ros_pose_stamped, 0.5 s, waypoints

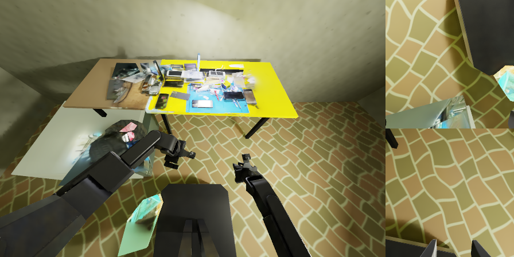R 353 -210 68, 67 13 -74, 18 -98 -1, 27. L 390 95 69, -5 -17 -98, -96 27 0, 96. Base. Camera 218 24 677, 50 0 -87, 0 -100 1
right_pose: {position: {x: 0.3526, y: -0.2099, z: 0.0675}, orientation: {x: -0.928, y: -0.083, z: -0.362, w: 0.035}}
right_gripper: {position: 0.0265}
left_pose: {position: {x: 0.3903, y: 0.0946, z: 0.0693}, orientation: {x: 0.603, y: -0.793, z: 0.052, w: 0.072}}
left_gripper: {position: 0.0956}
base: {forward: 0.0000, left: 0.0000, turn_left: 0.000}

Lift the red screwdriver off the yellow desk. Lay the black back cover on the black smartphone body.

right_pose: {position: {x: 0.3521, y: -0.2101, z: 0.0668}, orientation: {x: -0.931, y: -0.080, z: -0.356, w: 0.034}}
right_gripper: {position: 0.0279}
left_pose: {position: {x: 0.3899, y: 0.0947, z: 0.0690}, orientation: {x: 0.605, y: -0.791, z: 0.051, w: 0.073}}
left_gripper: {position: 0.0961}
base: {forward: 0.0251, left: 0.0014, turn_left: 0.000}
